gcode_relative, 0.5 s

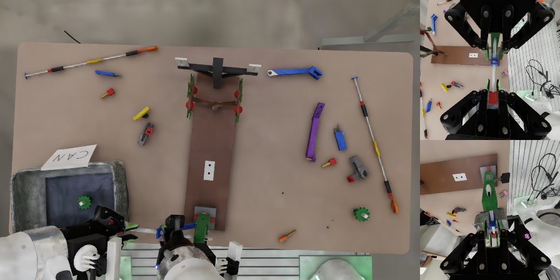R 262 101 236, 4 32 -95, -99 12 0, 33. L 270 183 232, -6 -50 -86, -99 11 1, 21. Camera 455 -8 852, 2 2 -100, -1 -100 -2

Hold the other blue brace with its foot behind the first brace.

T1 G91 G1 X-1.4 Y-4.9 Z16.1 A0.0 B0.0 C-0.2 S33.5
T2 G91 G1 X0.8 Y8.8 Z14.5 A0.0 B0.0 C0.0 S21.6
